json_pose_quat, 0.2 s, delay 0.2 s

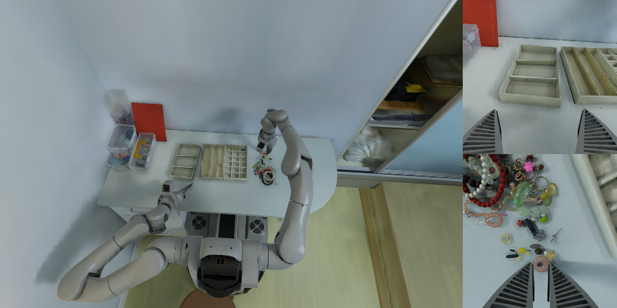R 642 -198 28, 12 -6 -99, 46 89 0, 21. L 374 258 68, 78 -4 -63, 0 -100 7, 119. Camera -165 -32 1220, 55 2 -84, 6 -100 1
{"right": {"position": [0.642, -0.198, 0.028], "rotation": [0.064, 0.235, 0.970, -0.016], "gripper": 0.021}, "left": {"position": [0.374, 0.258, 0.068], "rotation": [0.030, 0.901, 0.014, 0.432], "gripper": 0.119}}

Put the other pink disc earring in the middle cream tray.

{"right": {"position": [0.643, -0.197, 0.053], "rotation": [0.065, 0.350, 0.935, -0.007], "gripper": 0.018}}
